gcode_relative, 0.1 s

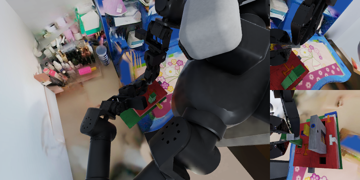R 211 -16 233, -16 42 -89, -42 -85 -33, 15. L 226 0 208, -22 -84 -50, -59 52 -62, 7. Camera 111 304 1000, 17 -30 -94, -86 -51 0

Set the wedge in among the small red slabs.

T1 G91 G1 X1.8 Y-0.9 Z0.0 A-0.1 B-0.3 C-0.3 S0.0
T2 G91 G1 X0.0 Y0.0 Z0.0 A0.0 B0.0 C0.0 S0.0
